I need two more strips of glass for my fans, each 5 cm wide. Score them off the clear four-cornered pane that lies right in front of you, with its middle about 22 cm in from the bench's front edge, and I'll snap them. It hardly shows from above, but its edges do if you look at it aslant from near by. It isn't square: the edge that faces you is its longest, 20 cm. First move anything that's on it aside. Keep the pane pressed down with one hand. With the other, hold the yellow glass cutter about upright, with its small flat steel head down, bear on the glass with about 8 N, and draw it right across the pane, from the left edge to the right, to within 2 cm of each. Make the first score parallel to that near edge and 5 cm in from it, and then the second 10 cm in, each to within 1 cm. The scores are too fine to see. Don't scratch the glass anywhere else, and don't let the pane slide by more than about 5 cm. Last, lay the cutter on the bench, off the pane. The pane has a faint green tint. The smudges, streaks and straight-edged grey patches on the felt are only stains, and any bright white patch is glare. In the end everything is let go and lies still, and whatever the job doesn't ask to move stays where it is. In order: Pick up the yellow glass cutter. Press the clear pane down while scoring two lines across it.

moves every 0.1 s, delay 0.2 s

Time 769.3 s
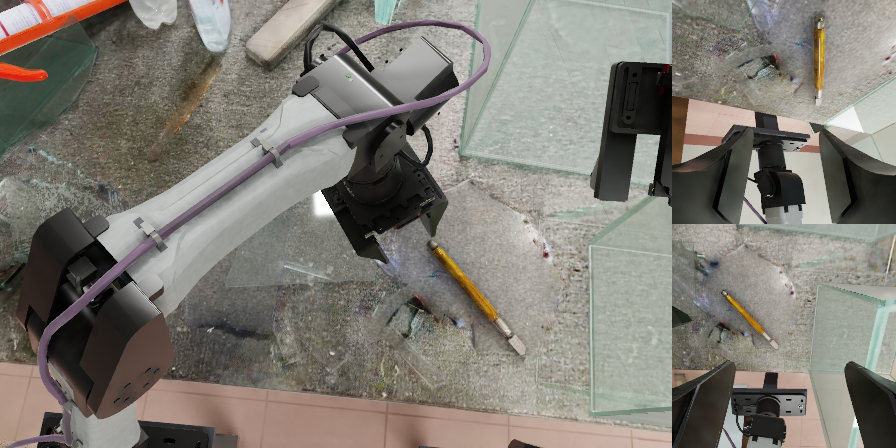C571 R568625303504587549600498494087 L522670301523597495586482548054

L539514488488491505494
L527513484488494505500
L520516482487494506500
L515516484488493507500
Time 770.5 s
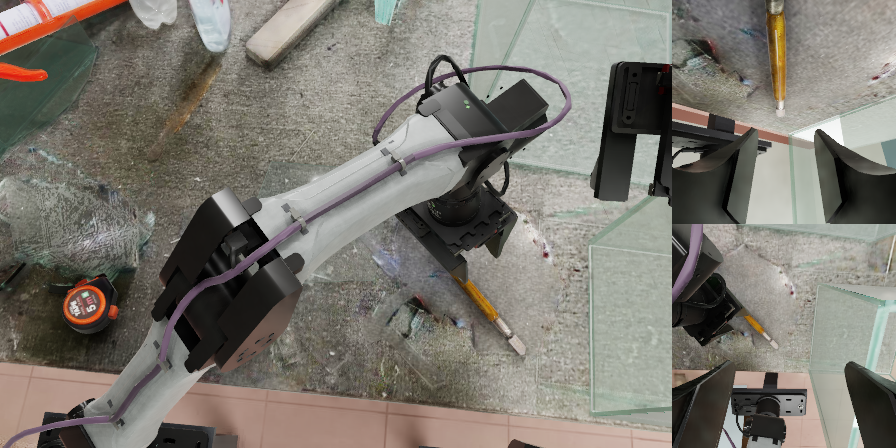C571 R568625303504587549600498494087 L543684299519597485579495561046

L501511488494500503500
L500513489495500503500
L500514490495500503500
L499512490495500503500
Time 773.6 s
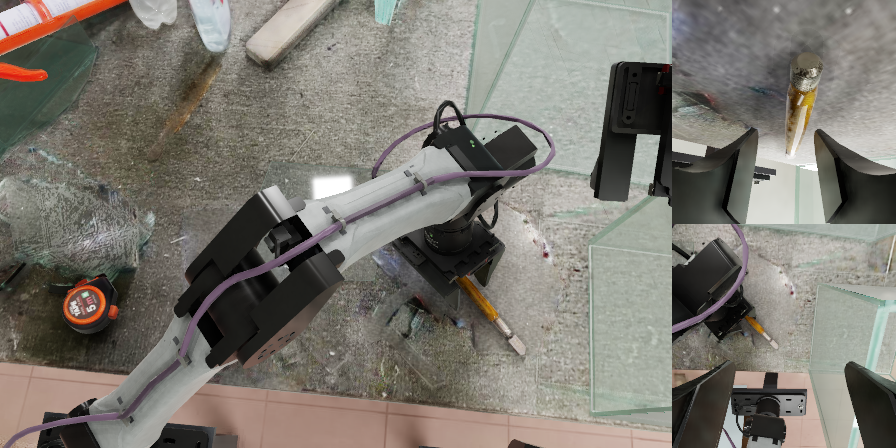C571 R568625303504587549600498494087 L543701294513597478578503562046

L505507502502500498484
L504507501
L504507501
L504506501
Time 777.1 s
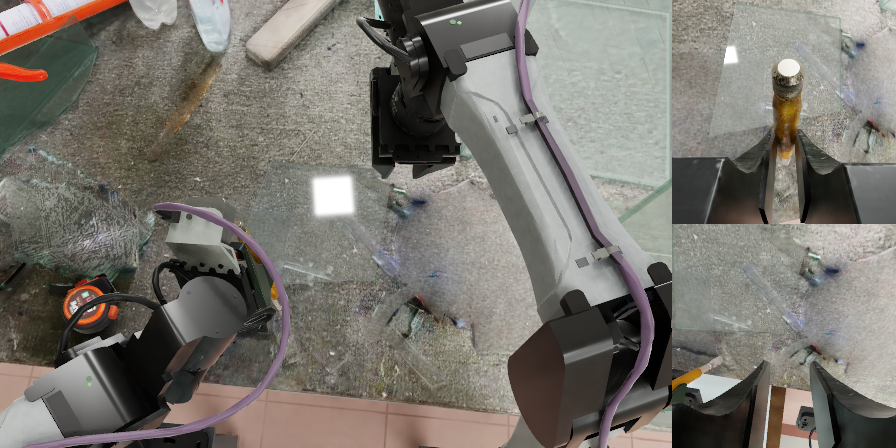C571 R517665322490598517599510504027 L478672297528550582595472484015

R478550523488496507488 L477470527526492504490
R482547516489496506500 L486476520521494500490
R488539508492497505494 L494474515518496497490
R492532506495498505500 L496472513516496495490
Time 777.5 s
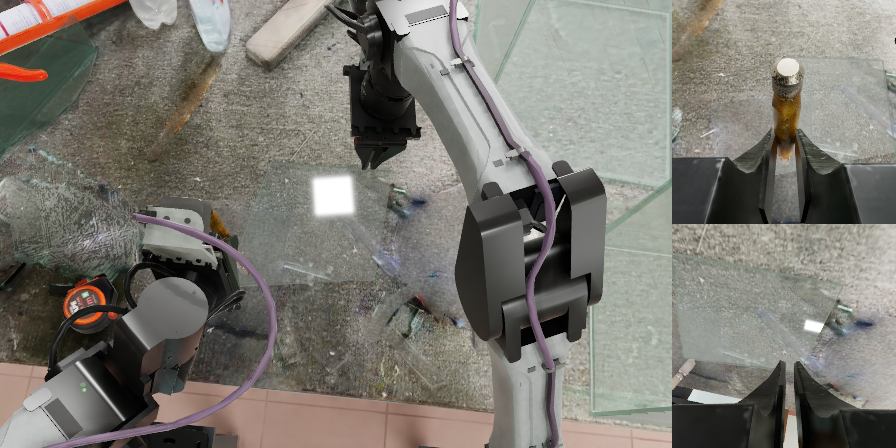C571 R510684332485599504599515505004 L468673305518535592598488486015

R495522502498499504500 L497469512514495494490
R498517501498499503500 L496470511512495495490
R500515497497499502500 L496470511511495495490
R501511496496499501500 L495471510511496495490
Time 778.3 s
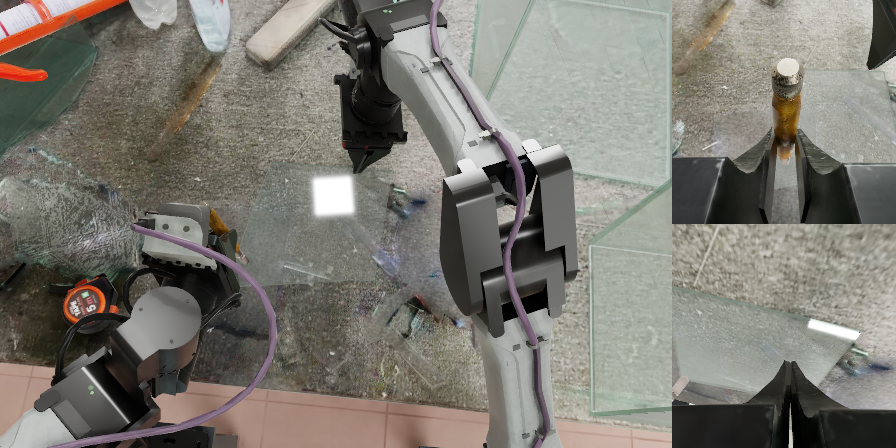C571 R507693335481598502598518506000 L468672307517528595598489486015

R502509494495500500500 L499484504505498497490
R502506495497500500500 L501489502503500498490
R502503497 L501494501
R501500498 L502496501
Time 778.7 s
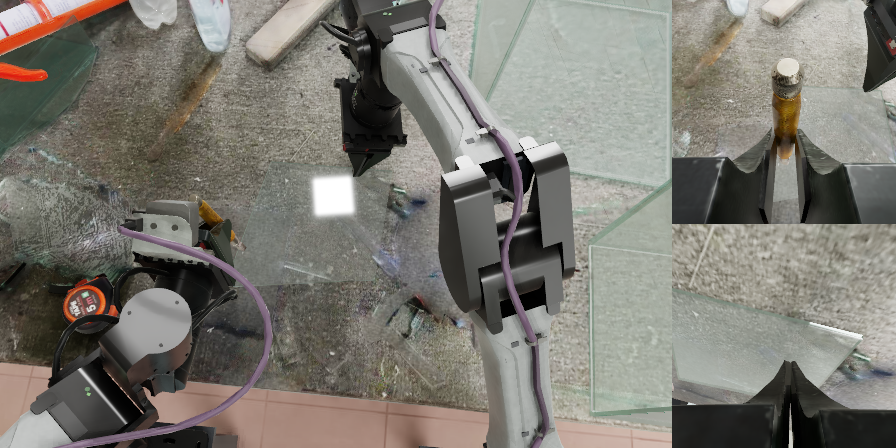C571 R507695335481598499598519507000 L467668309515522596598487488015

L502496501
R500498500 L503497500
L503498500
L502501499
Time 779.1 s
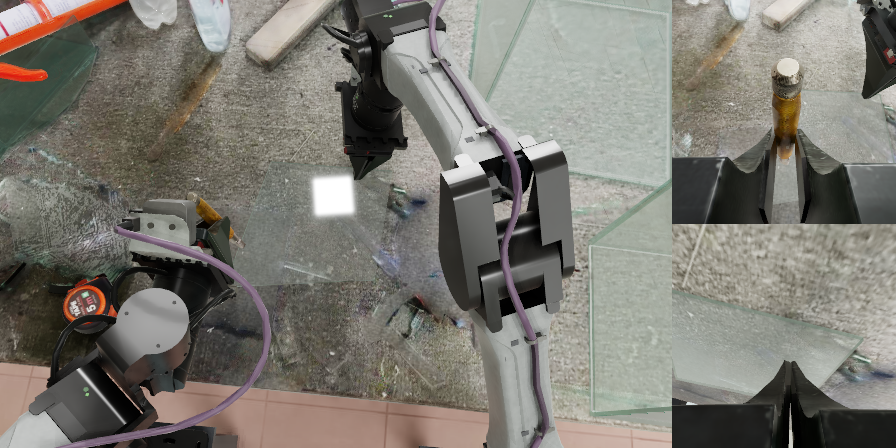C571 R507696334480598498598520506000 L467667309514521597598487488015

L501502499
L501503499
L501503499
L501502499
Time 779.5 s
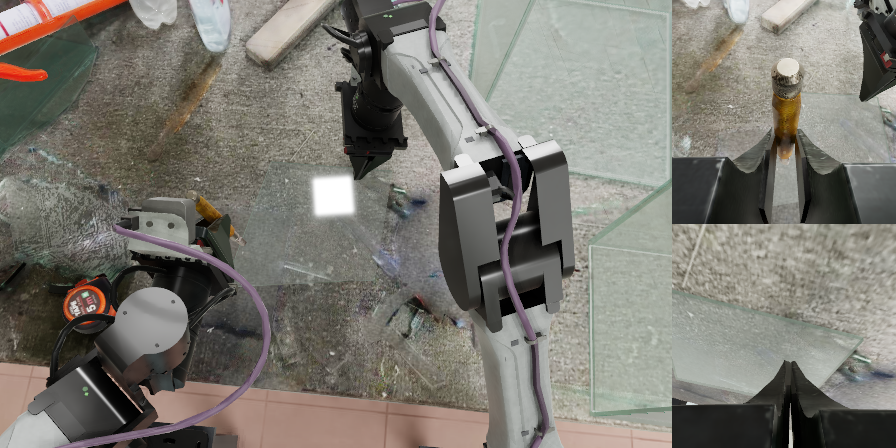C571 R507696334480598498598520506000 L467666309515520597598486488015

L500502499
L500502499
L500502499
L500502499
hold
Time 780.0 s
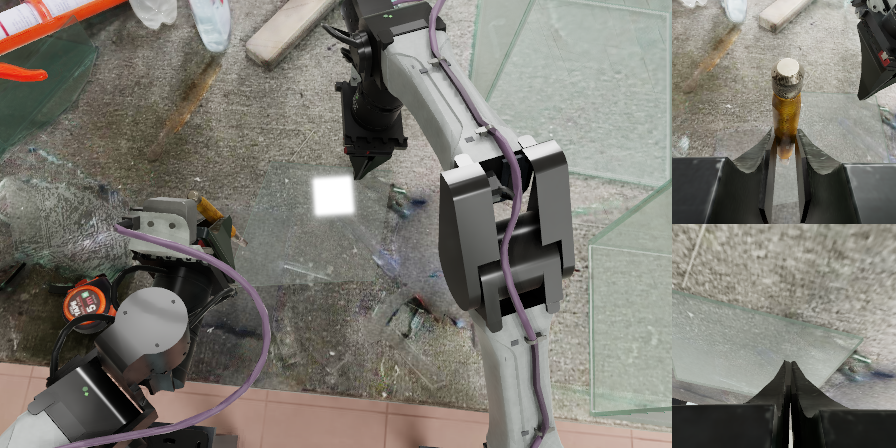C571 R507696334480598498598520506000 L467666309515520597598486487015

hold
hold
hold
hold
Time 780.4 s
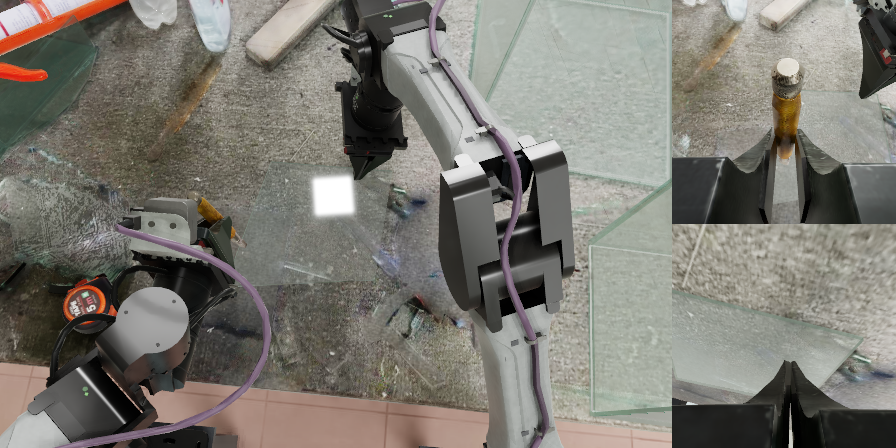C571 R507696334480598498598520506000 L467667309515521597598487487015

R500504501 L498504502
R501508503 L498508503501499500490
R501515504 L498515504502500500490
R501521504 L498520505503500499490
R501531504 L497526502501501501490
R501537503 L498521500
R501536503 L500512500502501500490
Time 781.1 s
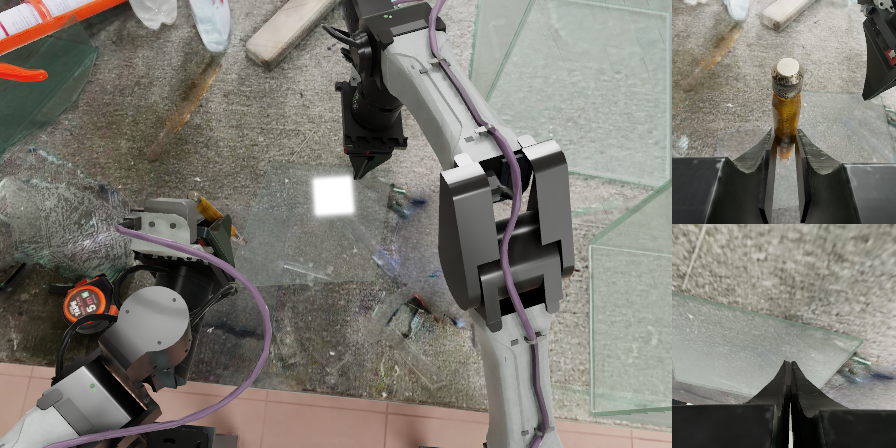C571 R507697335480598499598520507000 L466670310514521597598487488015

R500531504 L498511498501501501490
R500527504 L497514497499501503490
R500530503 L495518495497501505490
R500532503 L495520494496501505490
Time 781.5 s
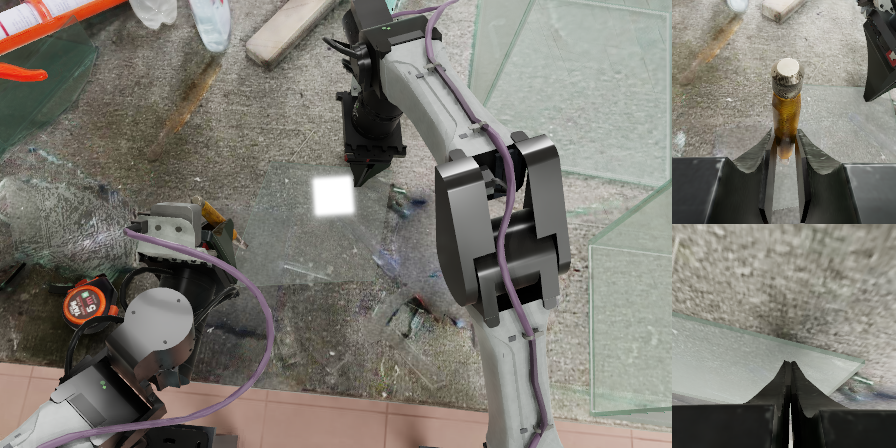C571 R508701334480598497598520506000 L466673310515521597598487488015

R500533503 L494519494496500505490
R500533503 L494521493495500506490
R501533504 L493524492494500507490
R501533504 L492526492493500507490
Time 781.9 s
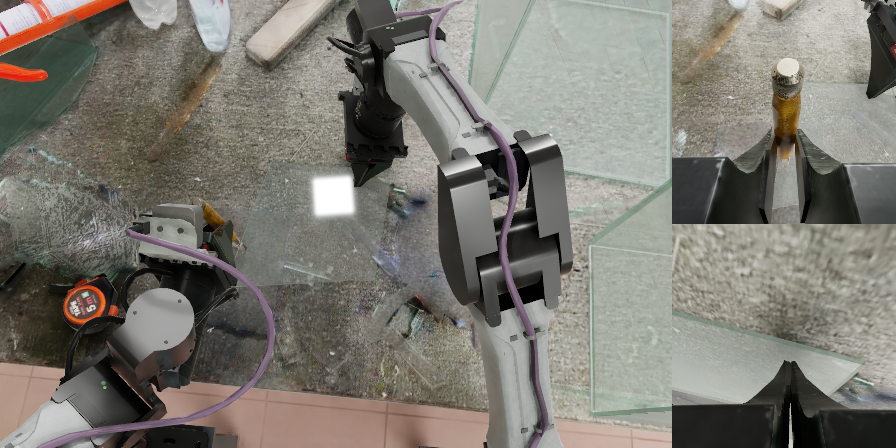C571 R508701334478598497597522505000 L466674310515522597598488488015

R501533503 L491526492493500507490
R500533503 L491526492493500507490
R500533503 L492526491493500507490
R501533504 L492526491493500507490
R501533504 L492526491493500507490
R501533504 L492526491493500507490
R500533503 L492526492493500507490
R501533503 L492525492493500507490
R501533504 L493525492493500507490
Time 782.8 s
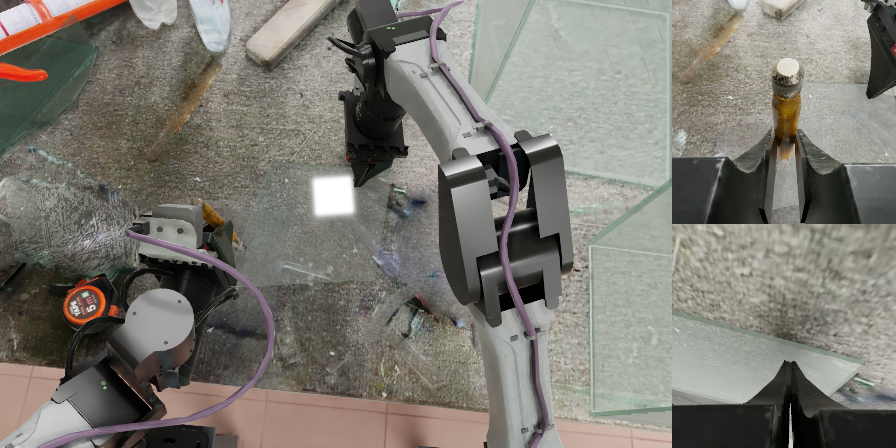C571 R508701334478597497597522505000 L466674310515521597598488488015

R501533504 L493525492492500507490
R501533504 L493524492492500507490
R500533503 L493524492492500507490
R500533503 L493524492493500507490
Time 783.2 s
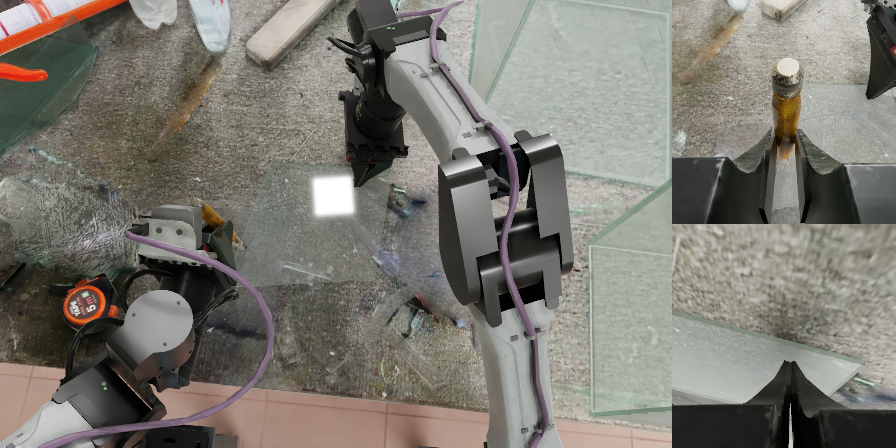C571 R508701334478597497597522505000 L466674310515521597598487488015

R501533504 L492535487488502510490
R501533504 L491547481484503512490
R501533504 L500538484486504509490
R501533503 L508529488488504506490
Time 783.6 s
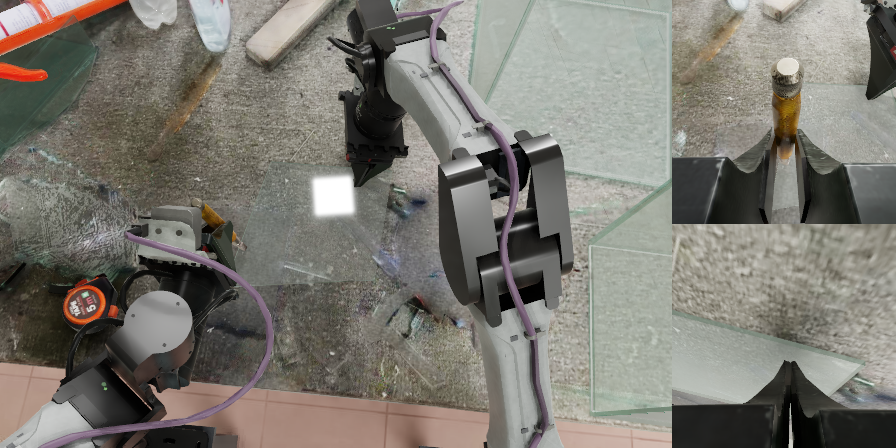C571 R508701334478597497597522505000 L466674310515520597598487488015

R501533504 L514527490489504506490
R501533504 L520526491490505506490
R500533503 L524525491490505505490
R500533503 L524525491490506504490
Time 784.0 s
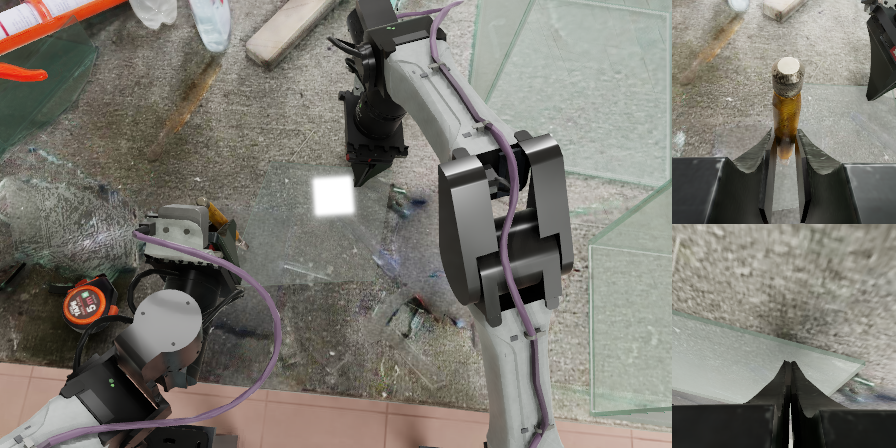C571 R508701334478597497597522505000 L468674310513521597599489489015

R501533504 L522524491490506503490
R501533504 L519524490491506502490
R501533504 L518523490491506501490
R501533504 L518523489491506501490
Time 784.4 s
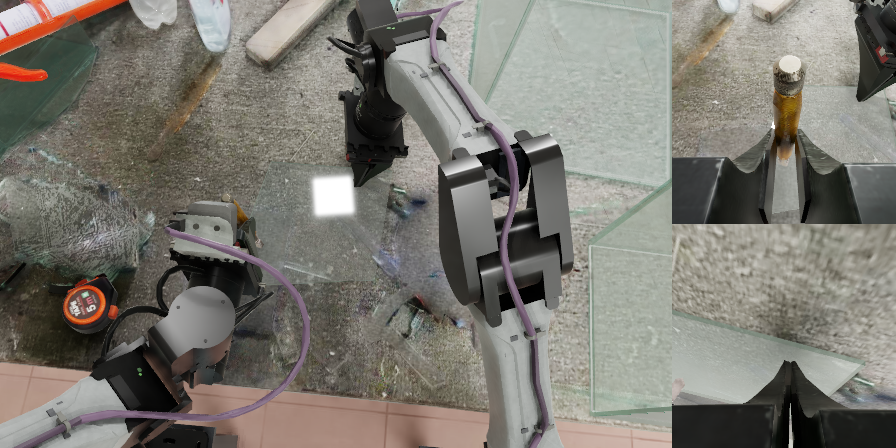C571 R508701334478597497597522505000 L473674311513521597599492489015

R501533504 L518523490491506501490
R501533504 L518523490490507501490
R500533503 L518523490490507501490
R500533503 L518522489490507500490
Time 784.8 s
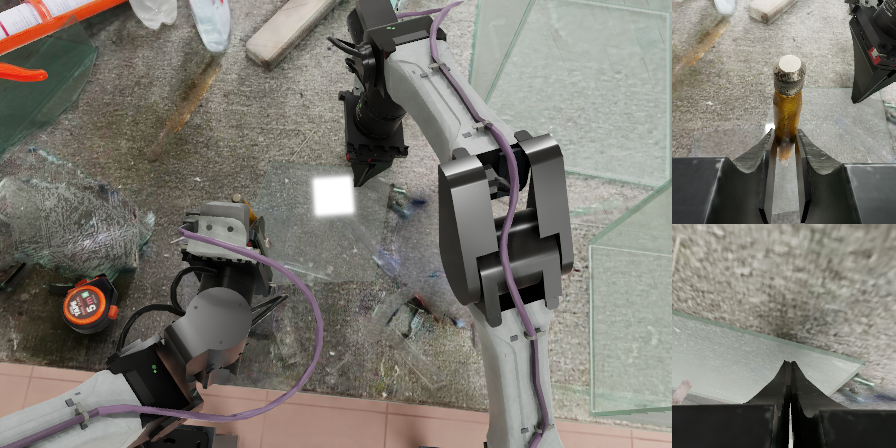C571 R508701334478597497597522505000 L476674311512520597599492490015

R501533504 L516522489491508500490
R501533504 L514522489491508500490
R501533504 L513522489491508500490
R501533503 L513522489491508500490
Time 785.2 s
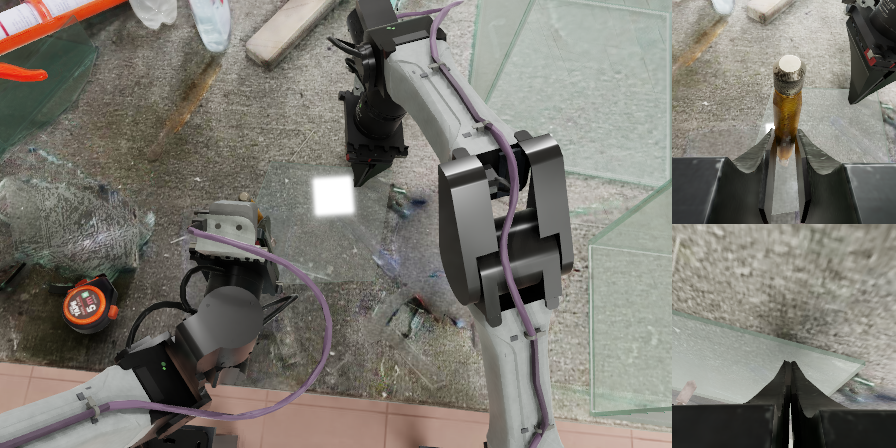C571 R508701334478597497597522505000 L477674312511520597599492490015

R501533504 L513522489491508500490
R500533503 L513522489491508500490
R500533504 L513522489491508500490
R501533504 L513522489491508500490
R501533504 L517515491493507499490
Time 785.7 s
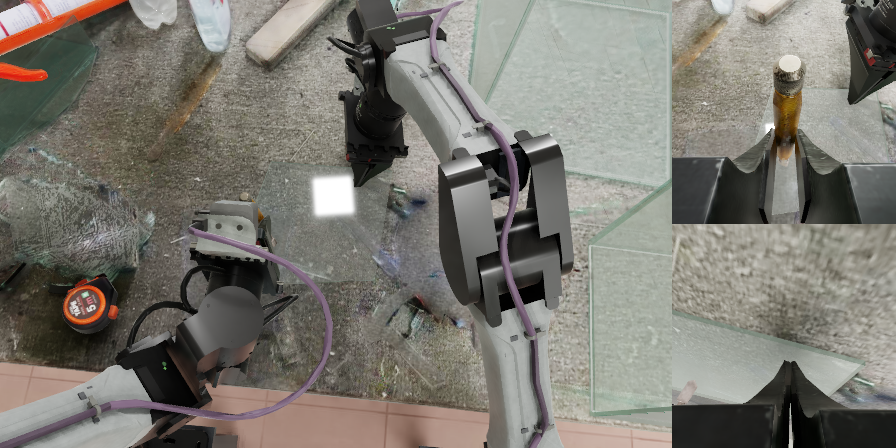C571 R508701334478597497597522505000 L478674312511520597599492490015

R501533504 L520508494495506497490
R501533503 L529508494495506496490
R501533503 L535508494495507496490
R501533504 L541507495495507495490
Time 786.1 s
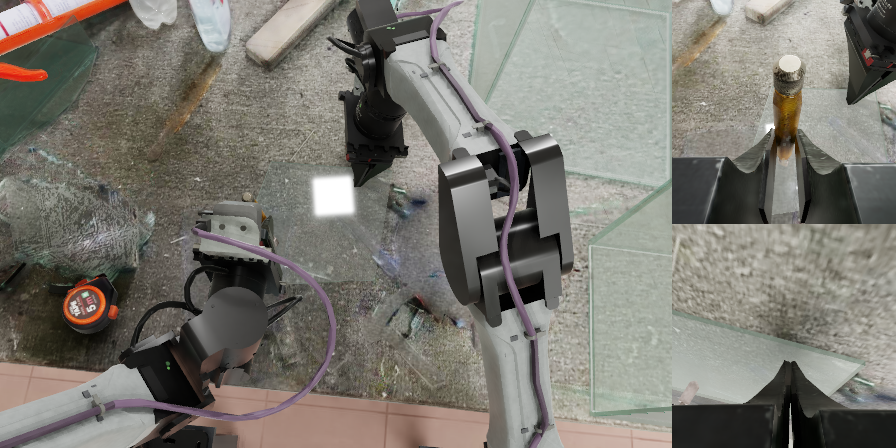C571 R508701334478597497597522505000 L479674312511520597599493491015

R501533504 L542507495496506495490
R501533503 L542507496496506496490
R500533503 L542507496496506496490
R500533503 L541508496495506496490
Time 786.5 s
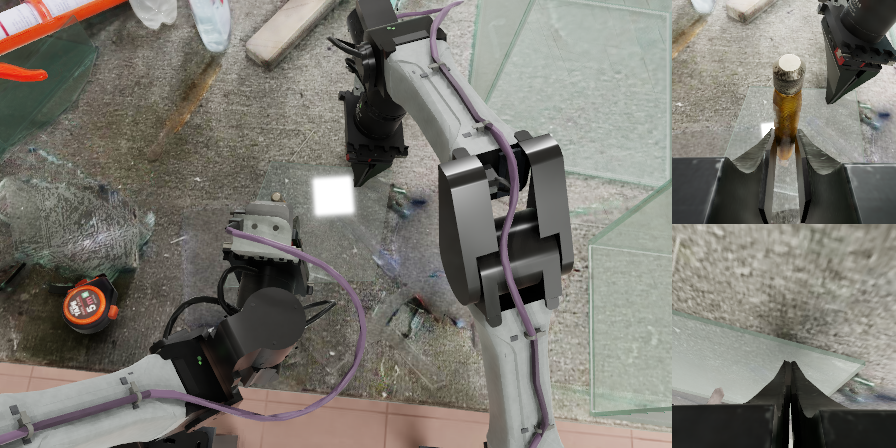C571 R508701334478597497597522505000 L488674312512521597599492489015

R501533504 L541511495495506497490
R501533504 L541511495495506497490
R501533504 L542511495495506497490
R501533503 L541511495495507497490
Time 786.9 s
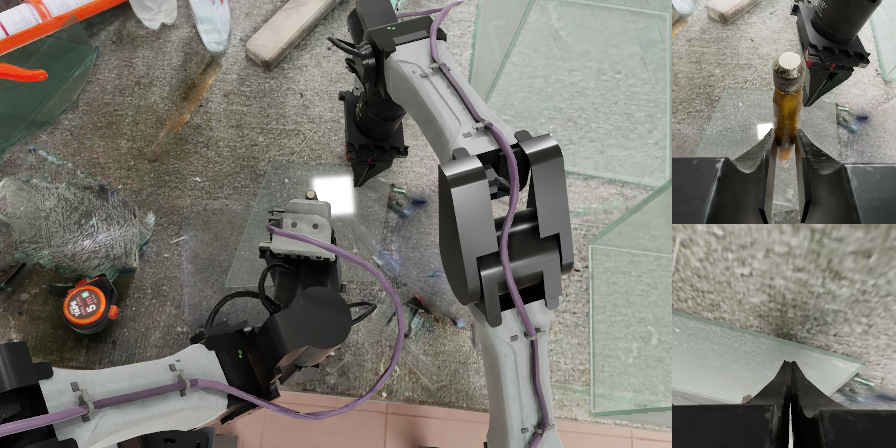C571 R508701334478597497597522505000 L497674312512520597599492490015

R501533504 L539511495495507498490
R501533504 L534511494494507498490
R501533504 L531511493494507498490
R501533504 L528512493494507498490
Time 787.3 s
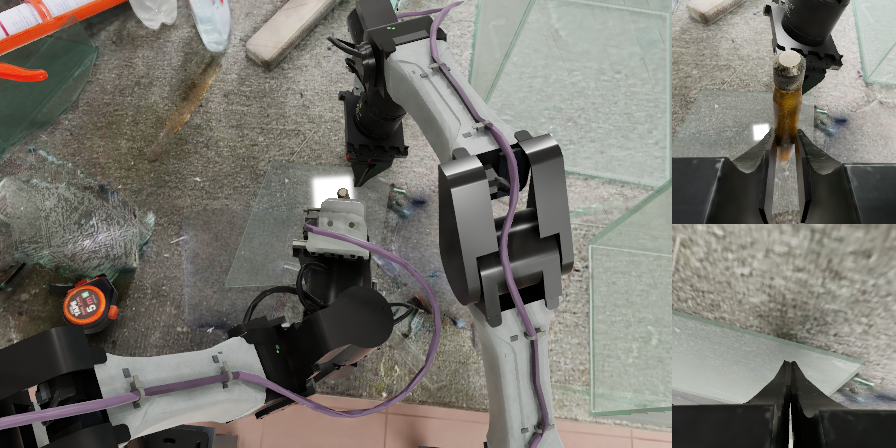C571 R508701334478597497597522505000 L505674313512520597599491490015

R500533503 L528512493495507498490
R500533503 L527512493495507498490
R501533504 L526512493495507498490
R501533504 L526512493495508498490
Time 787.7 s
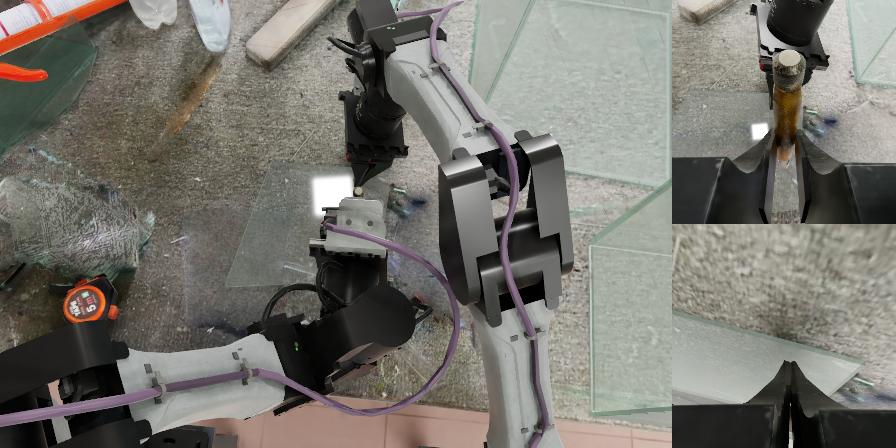C571 R508701334478597497597522505000 L509674313511520597599491490015

R501533504 L526512493495508498490
R501533503 L524512493495508498490
R501533504 L521512493495508498490
R501533504 L519512493495508499490
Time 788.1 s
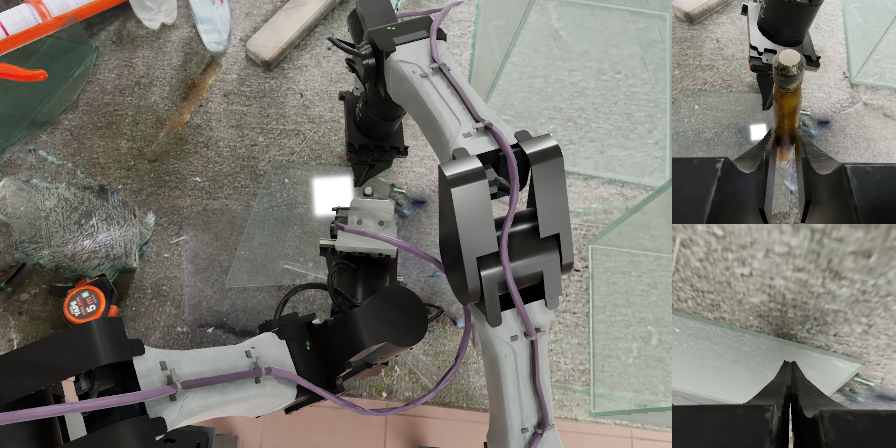C571 R508701334478597497597522505000 L511674313511520597599490490015

R501533503 L519512492495508499490
R501533504 L519512492495508499490
R501533503 L519512492495508498490
R501533503 L519512492495508498490
R500533503 L519512492495508498490
R501533503 L519512492495508498490
R501533504 L518507494496506497490
R501533504 L517502496497505496490
R501533504 L515490501500503492490
R501533504 L512479505503500488490
R501533504 L505467506504499487490
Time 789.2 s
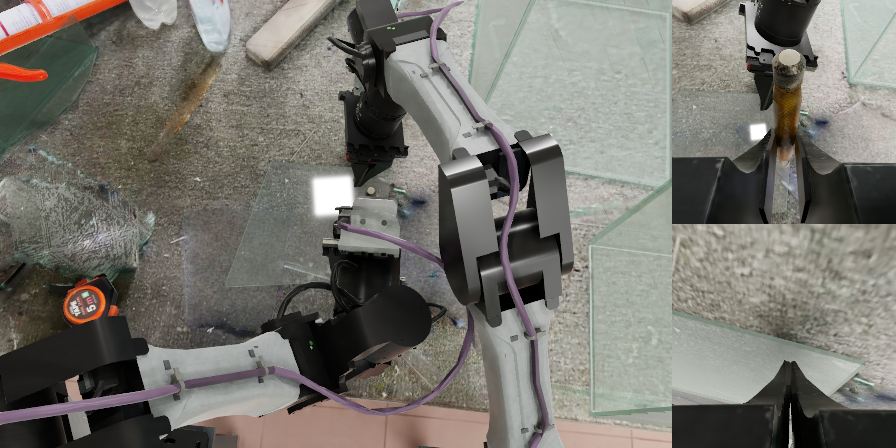C571 R508701334478597497597522505000 L512674313511520597599491490015

R501533503 L498456507505498486490
R501533503 L487449504505500487490
R501533503 L476443503505499488490
R501533503 L469449501503500492490
R501533504 L466458500502501497490
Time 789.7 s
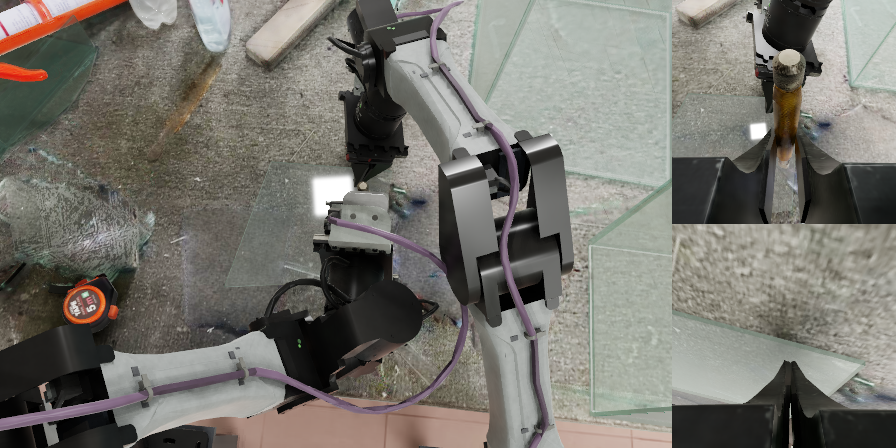C571 R508701334478597497597522505000 L508670313512520597599489490015

R501533503 L469469500501502500490
R501533503 L468478504501502500490
R501533504 L469481509501503498490
R501533504 L470481512502503496490
